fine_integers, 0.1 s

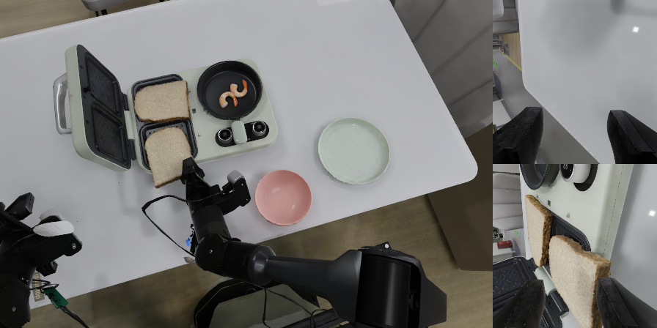R 358 53 115, 86 11 -49, -49 -7 -87, 38. L 326 338 196, 77 11 -63, -63 -6 -77, 48. Camera 146 -15 763, 30 -7 -95, -25 -97 -1
35784,5283,11485,-16678,14489,-8548,3785,32615,33758,19571,-17639,15786,-7257,4844

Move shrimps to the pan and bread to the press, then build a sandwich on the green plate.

37057,6548,15244,-16624,12431,-8091,3894,32615,33742,19572,-17637,15787,-7256,4923
